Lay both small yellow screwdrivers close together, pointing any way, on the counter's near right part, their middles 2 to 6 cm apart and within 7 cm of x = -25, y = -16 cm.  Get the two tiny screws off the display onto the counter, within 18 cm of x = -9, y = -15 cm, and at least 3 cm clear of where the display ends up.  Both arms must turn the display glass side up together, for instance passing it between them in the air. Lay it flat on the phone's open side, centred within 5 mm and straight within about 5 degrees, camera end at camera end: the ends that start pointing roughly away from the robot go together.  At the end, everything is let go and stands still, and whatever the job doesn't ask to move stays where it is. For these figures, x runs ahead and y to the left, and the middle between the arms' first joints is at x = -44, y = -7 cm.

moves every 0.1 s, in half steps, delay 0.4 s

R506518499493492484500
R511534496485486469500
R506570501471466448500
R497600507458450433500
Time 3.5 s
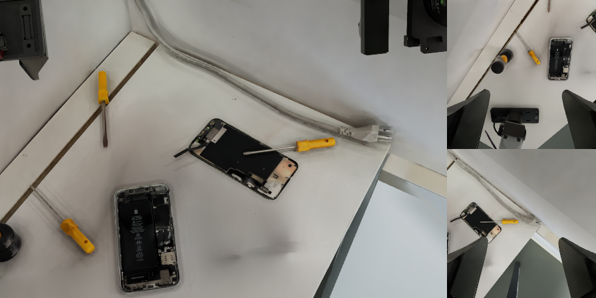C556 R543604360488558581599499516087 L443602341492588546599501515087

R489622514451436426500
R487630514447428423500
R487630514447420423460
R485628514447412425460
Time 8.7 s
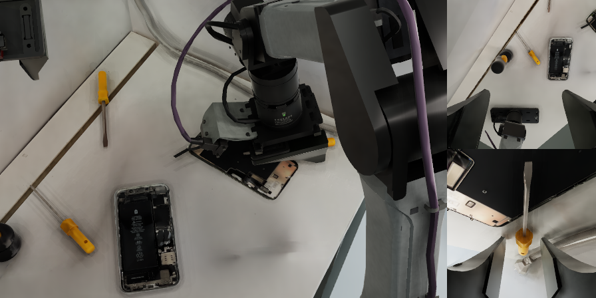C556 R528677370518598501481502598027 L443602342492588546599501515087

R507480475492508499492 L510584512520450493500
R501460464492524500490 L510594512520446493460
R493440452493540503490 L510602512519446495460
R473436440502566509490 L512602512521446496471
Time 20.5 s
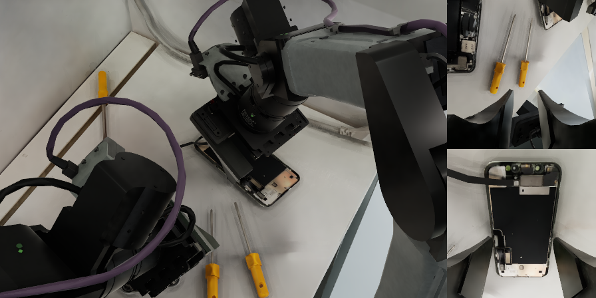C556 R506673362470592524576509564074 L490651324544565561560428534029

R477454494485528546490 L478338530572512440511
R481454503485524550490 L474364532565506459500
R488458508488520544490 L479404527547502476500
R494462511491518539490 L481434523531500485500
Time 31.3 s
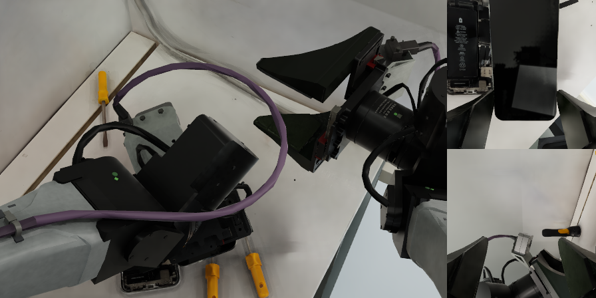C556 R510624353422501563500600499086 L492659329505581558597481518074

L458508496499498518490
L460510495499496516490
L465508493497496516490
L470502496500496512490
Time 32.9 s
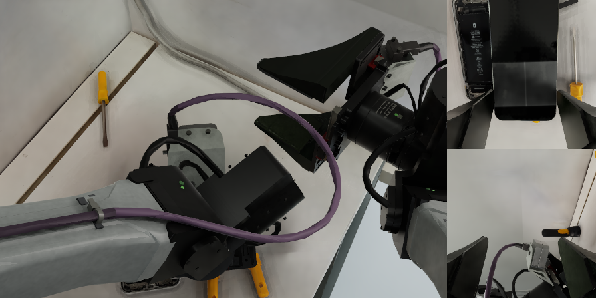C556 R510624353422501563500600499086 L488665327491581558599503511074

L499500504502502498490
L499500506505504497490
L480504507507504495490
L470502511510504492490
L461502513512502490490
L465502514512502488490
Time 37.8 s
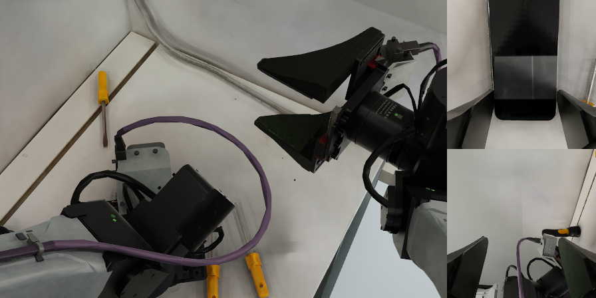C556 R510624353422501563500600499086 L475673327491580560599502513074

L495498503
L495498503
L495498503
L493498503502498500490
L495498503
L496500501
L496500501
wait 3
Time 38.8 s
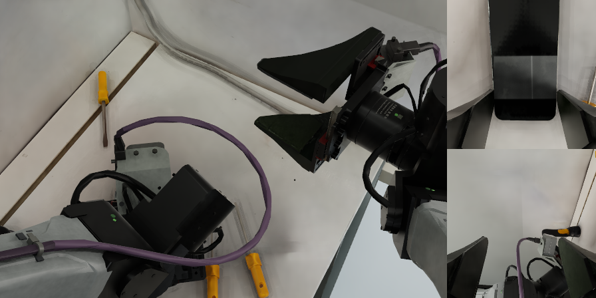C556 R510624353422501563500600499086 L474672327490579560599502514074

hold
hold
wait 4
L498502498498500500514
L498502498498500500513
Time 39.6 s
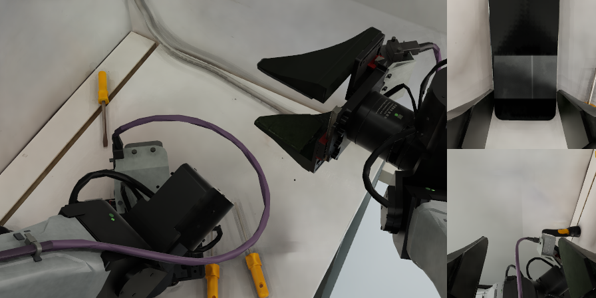C556 R510624353422501563500600499086 L474672328490579560599502514074

L498502498500500500510
L500504498
L500504498
hold
L494500491495502505500
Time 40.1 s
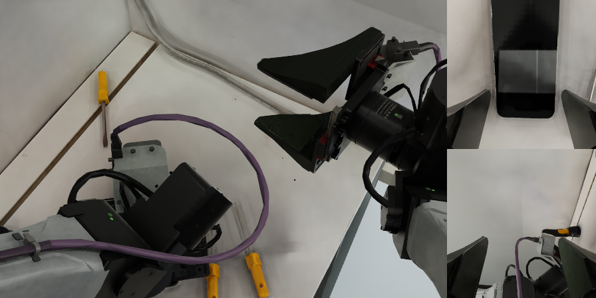C556 R510624353422501563500600499086 L474672328490579560599502515086

L485498483490502508500
L481476480488502510500
L479454480488504512500
L493420497493502505500
L506402511498502500500
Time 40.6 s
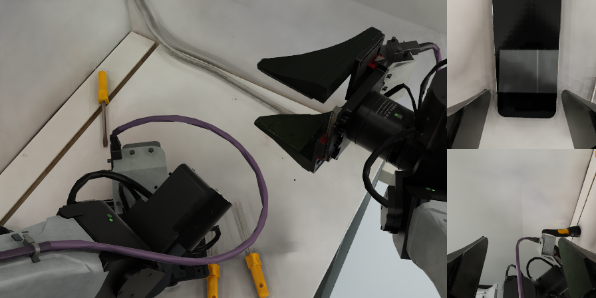C556 R510624353422501563500600499086 L473672327489579560599503515086

L511414516503502496500
L510436514503502496500
L502468502
L498482498
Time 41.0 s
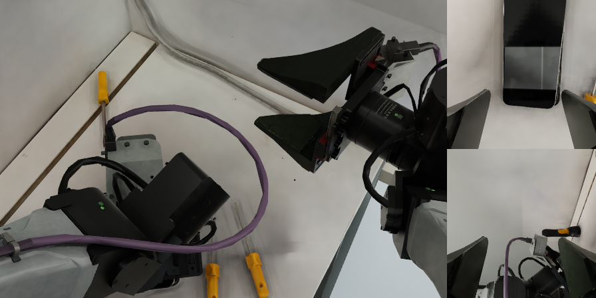C556 R510624353422501563500600499086 L472663327488580559599504515086

L500486498
L502486500
L504484503
L504484503
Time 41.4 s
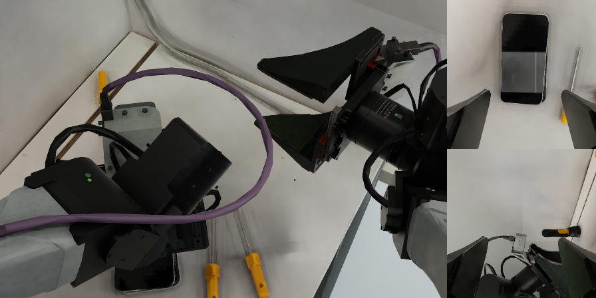C556 R510624353422501563500600499086 L474657329489579561599502515086

L504488503
L502494498
hold
hold
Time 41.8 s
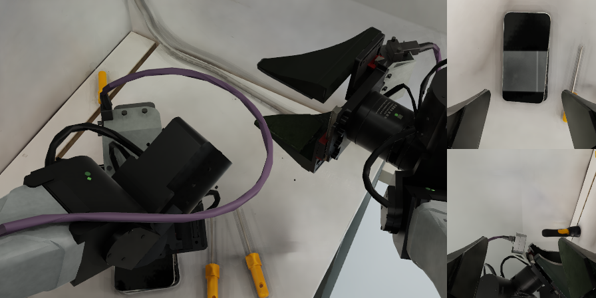C556 R510624353422501563500600499086 L474656329489579561599502515086

hold
hold
hold
L511504508503500494500
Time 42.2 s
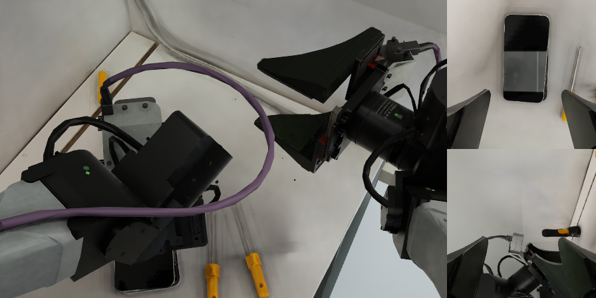C556 R510624353422501563500600499086 L473655329489579560599503515086

L515506515508498489500
L517526517512498488500
L515548515515498486500
L504572503510498492500
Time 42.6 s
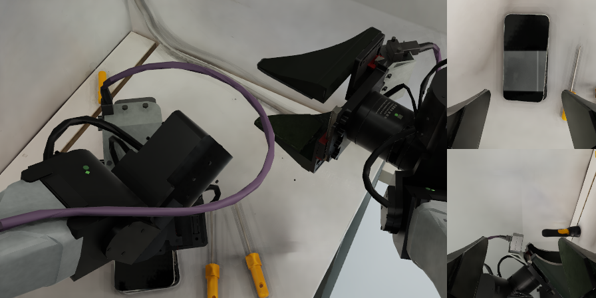C556 R510624353422501563500600499086 L474655329489579560599503515086

L500576498507500493500
L499566496505500497500
L496560491500500500500
L496548491
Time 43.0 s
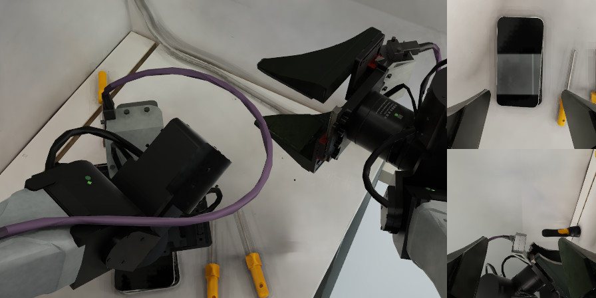C556 R510624353422501563500600499086 L474660330491578562599499515086

L494542491497498504500
L495532493
L497526495
L495522495
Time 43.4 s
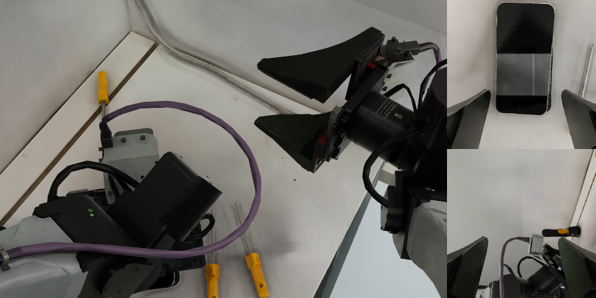C556 R510624353422501563500600499086 L473668328492578563599499515086

L495522495
L495522493
L497522493
L495518495
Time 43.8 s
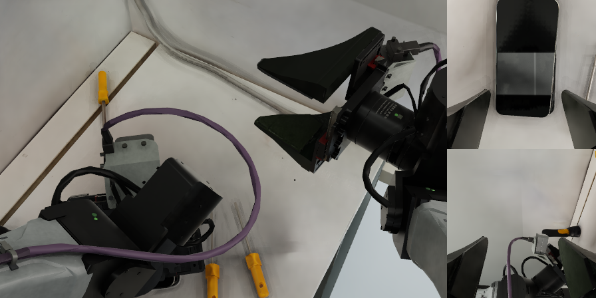C556 R510624353422501563500600499086 L473669328491578562599499515086

L498510498
hold
hold
hold
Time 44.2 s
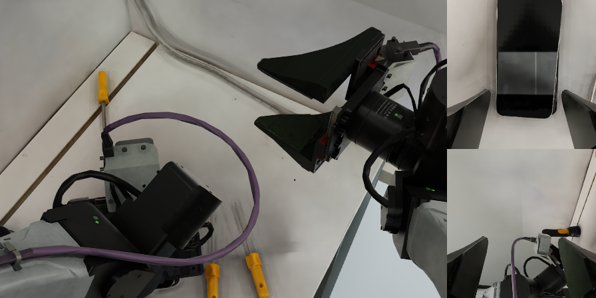C556 R510624353422501563500600499086 L472671327490579561599501515086

L496502499
L496500499
hold
hold
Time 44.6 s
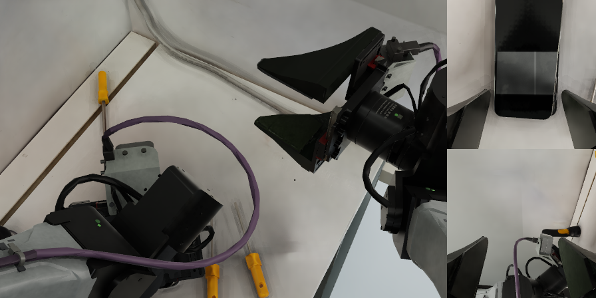C556 R510624353422501563500600499086 L473672327491578562599499515086

hold
L500500502
L503500505502500498500
L505504505
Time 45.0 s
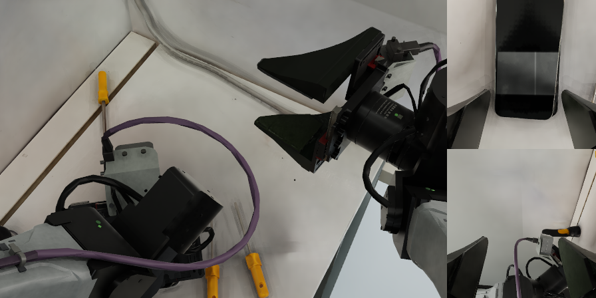C556 R510624353422501563500600499086 L472672327490578562599500515086

L505506505
L502510502
L500510500500502500500
L500508500
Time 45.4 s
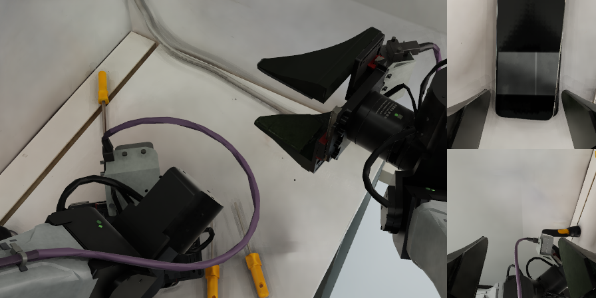C556 R510624353422501563500600499086 L473672328490578562599500516086

L500506500
L500506498
hold
hold
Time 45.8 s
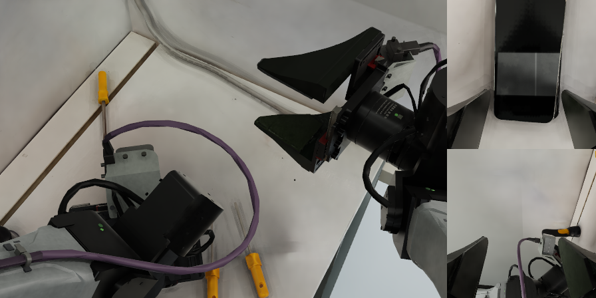C556 R510624353422501563500600499086 L472673328490578562599500516086

hold
hold
L504502501498502502500
L508502501
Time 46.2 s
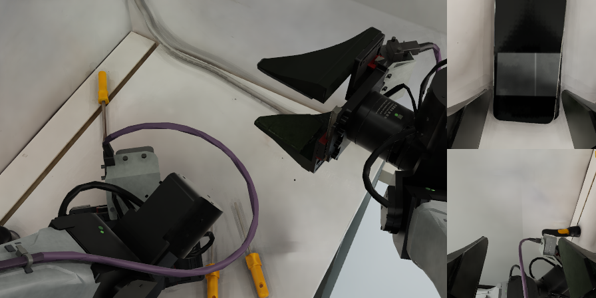C556 R510624353422501563500600499086 L472674327490578562599500515086

L508500501
L508498501
L506498501498502500484
L506498501498502500484
L504498501498502502490
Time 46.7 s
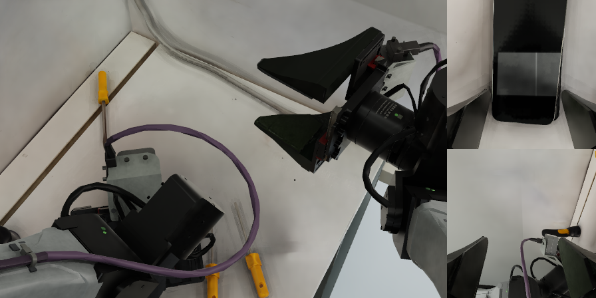C556 R510624353422501563500600499086 L473674328490578562599500515086

L504498501496502501495
L504498501496502501495
L502498498496502501495
L501498496498502500505
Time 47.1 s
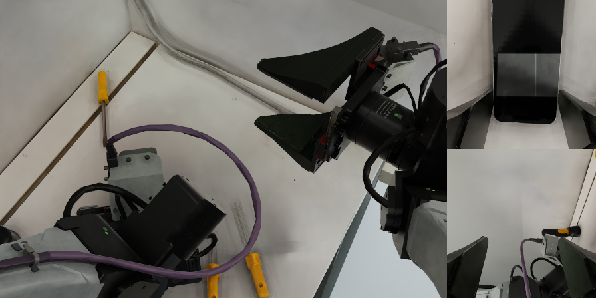C556 R510624353422501563500600499086 L473674328490577563599500515076

hold
hold
hold
hold
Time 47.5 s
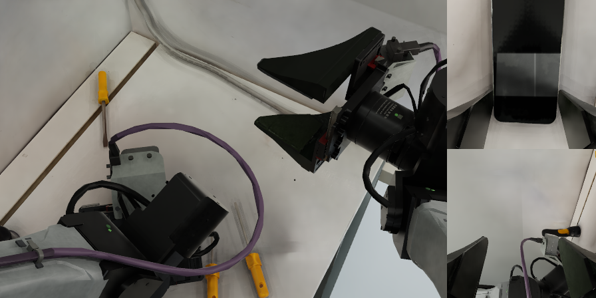C556 R510624353422501563500600499086 L473674328490578562599501515076

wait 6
L501498504
L501498504
L499498504502498500514
L500498502500498500510
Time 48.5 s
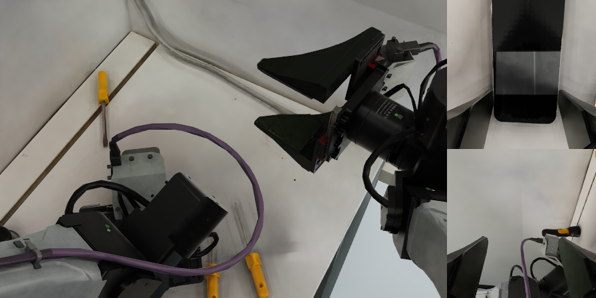C556 R510624353422501563500600499086 L474674327491578561599501514076

L500498502500498500508
hold
hold
L501498504
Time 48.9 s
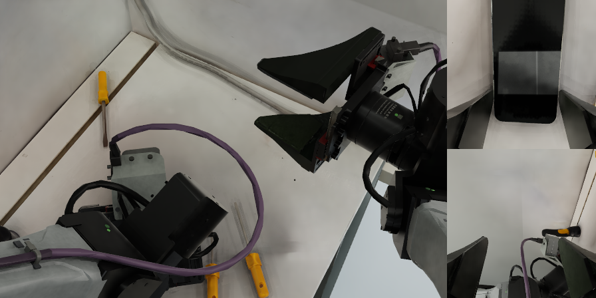C556 R510624353422501563500600499086 L473674327491579561599501514085

L493498495497500504500
L485496485492500509500
L479476482490502510500
L479456482490502510500
L489428496497500504500
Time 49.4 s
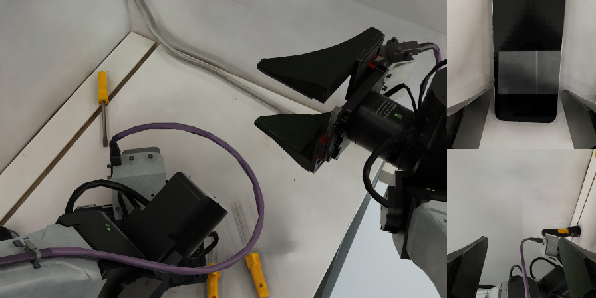C556 R510624353422501563500600499086 L473674327490579561599501514085

L497414507500500500500
L500428512502498498500
L501448514505498497500
L493480503
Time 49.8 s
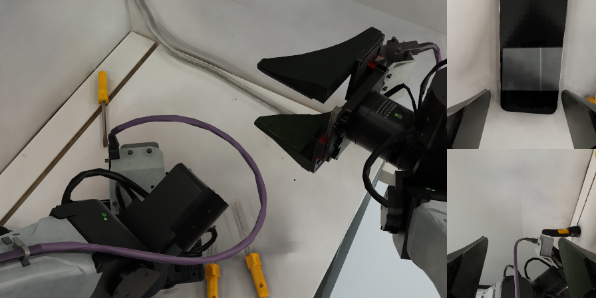C556 R510624353422501563500600499086 L473667326489580559599504513085

L490496498
L490498498
L494498501
L493498503
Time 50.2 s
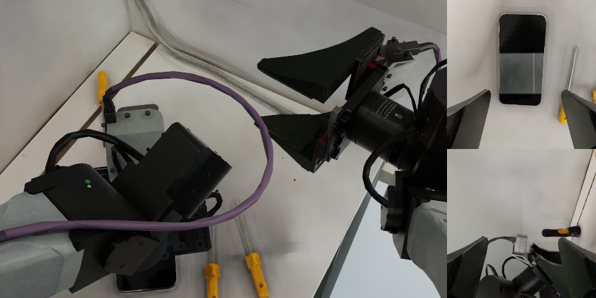C556 R510624353422501563500600499086 L475657329492578562599500514085

L495498503
L495498503
hold
hold
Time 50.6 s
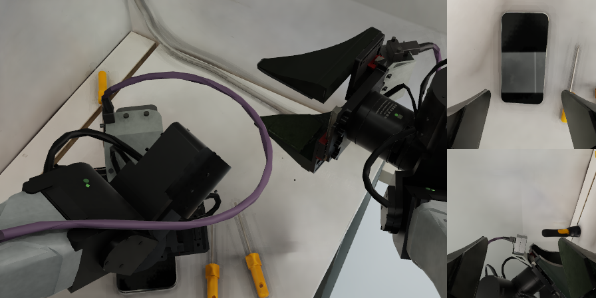C556 R510624353422501563500600499086 L474657329491578562599501514085

hold
hold
hold
hold
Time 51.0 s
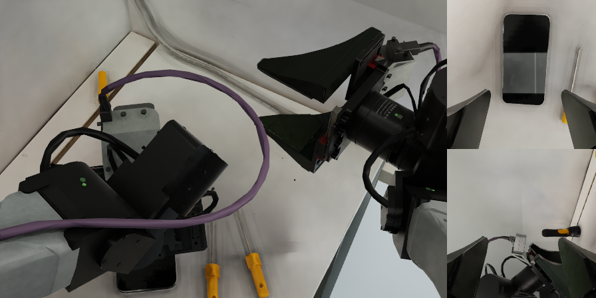C556 R510624353422501563500600499086 L474657329491578562599501514085

hold
hold
hold
hold
